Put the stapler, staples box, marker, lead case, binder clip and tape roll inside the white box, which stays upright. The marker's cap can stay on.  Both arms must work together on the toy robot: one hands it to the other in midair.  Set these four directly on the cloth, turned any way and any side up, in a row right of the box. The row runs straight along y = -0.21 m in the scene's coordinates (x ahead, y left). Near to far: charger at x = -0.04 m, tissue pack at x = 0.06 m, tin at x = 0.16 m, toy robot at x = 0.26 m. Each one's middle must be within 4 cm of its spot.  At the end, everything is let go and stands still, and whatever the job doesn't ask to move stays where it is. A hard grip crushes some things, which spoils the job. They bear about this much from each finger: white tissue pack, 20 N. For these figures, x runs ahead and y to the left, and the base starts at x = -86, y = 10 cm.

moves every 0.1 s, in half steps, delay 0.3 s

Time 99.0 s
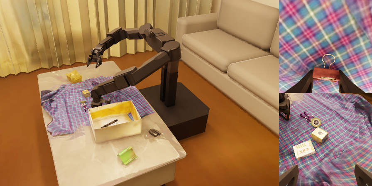C534 R402752718471550419406500534076e452713825 L424796628500600500482500402033e489705619

L502482501500500500505
L500464500
L496450494
L491450491
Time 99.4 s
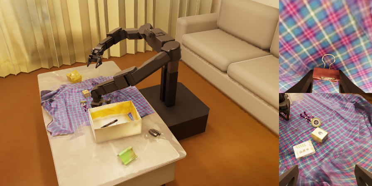C534 R402752718471550419406500534076e452713825 L425796628500600500482500402033e490705619

L494462495
L498482499
L498490499
L495490496
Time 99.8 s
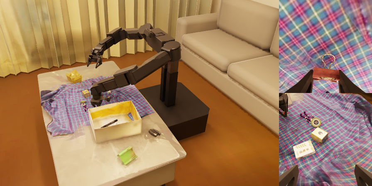C534 R402752718471550419406500534076e452713825 L425790628500600500482500402033e491701617

L495490496
L495490496
L495492496
L499496497
hold
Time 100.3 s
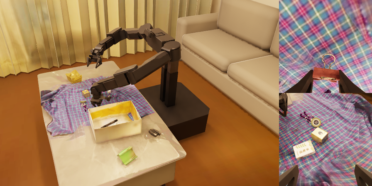C534 R402752718471550419406500534076e452713825 L425789629500600500482500402033e491700617

hold
hold
hold
L500486500501498498500
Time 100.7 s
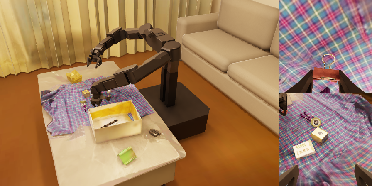C534 R402752718471550419406500534076e452713825 L424788628500600500482500402033e491699616

L500472500
L497434497501490498500
L502408496504484495500
L518388484506478492500
L539386472508470488500
L572418449507466485500e558426458
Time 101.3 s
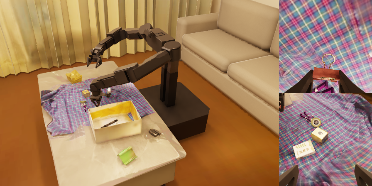C534 R402752719471550419406500534076e452713825 L425779628504600502488502401033e493694615

L595448436507464484500e570436453
L615486416501466478500
L622506421507464479500
L622528426508464477500
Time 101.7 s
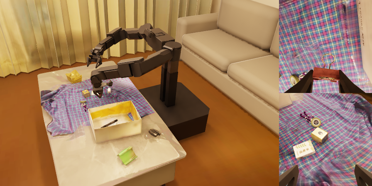C534 R402752719471550419406500534076e452713825 L434758622511599512513510401033e502681608

L616536430507464479500
L588566446506466481500
L571596460506468481500
L543626482506476481500
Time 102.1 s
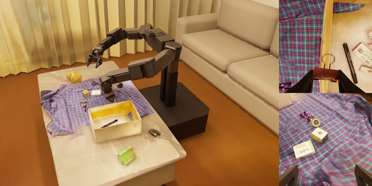C534 R402752719471550419406500534076e452713825 L457757606519596521541512410033e518678597

L524632487503480484500
L509608489501484489500
L498586499500492491500
L498560499500496496500
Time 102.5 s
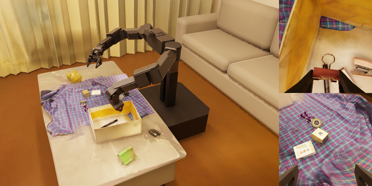C534 R402752718471550418406500533076e451713824 L469773599523592531560512421033e523686593

L498550499
L500534500
L497528503
L496520505
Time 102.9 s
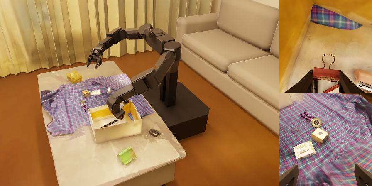C534 R402752718471550418406500533076e451713824 L470787599525591533565510424033e518695595

L496516505
L498514504499500497514
L498512504499500497514
L497512505501500498510
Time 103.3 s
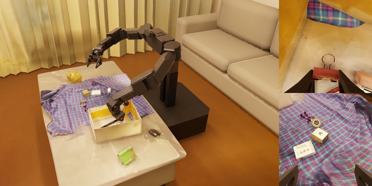C534 R402752718471550418406500533076e451713824 L470790598525591533565510425033e518697595

L498514504
L501512503
L501506503
hold
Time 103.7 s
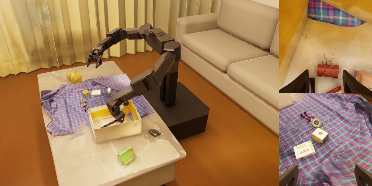C534 R402752718471550418406500533076e451713824 L469791598525591533565509425046e517698595

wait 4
L500486500500496500500
L501470498500492500500
L501428498499484502500
L498386495497476505500
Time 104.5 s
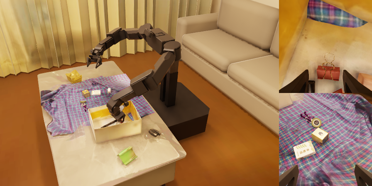C534 R402752718471550418406500533076e451713824 L470791599525591533566509425046e517697595

L494358493498468508500
L494354504499462506500
L468384527498456508500
L442410546498448510500
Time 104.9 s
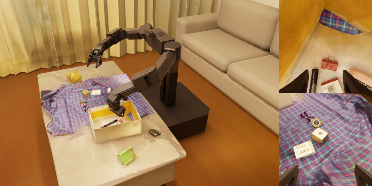C534 R402752718471550418406500533076e451713824 L469777598520591535577507437046e521690593

L414464568497446505508
L389502588497448505508e438566520
L383536596502448505508e429624525
L386538575499444506505
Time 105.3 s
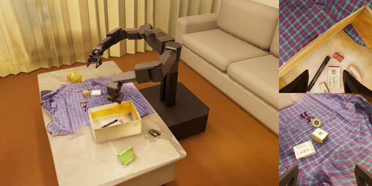C534 R402752718471550418406500533076e451713824 L461755603502593538596509473048e525683593

L386538566506440507507
L391550551496434500505e435506545
L403558554487444494507
L408550572493450497505
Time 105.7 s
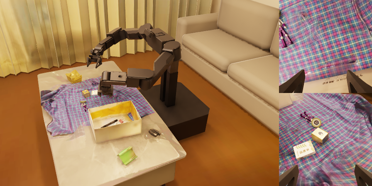C534 R402752718471550418406500533076e451713824 L437760625483591537598514511058e513700598

L402548579496450500507
L411560585496450498505
L416556578498454499506
L419542571500460500500
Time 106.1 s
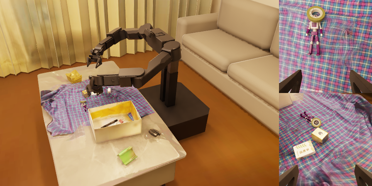C534 R402752718471550418406500533076e452713824 L413767637468592522583516554066e499703609

L441544537500472500500
L464556512498484499500
L486556483496490498500
L495544473496494498500
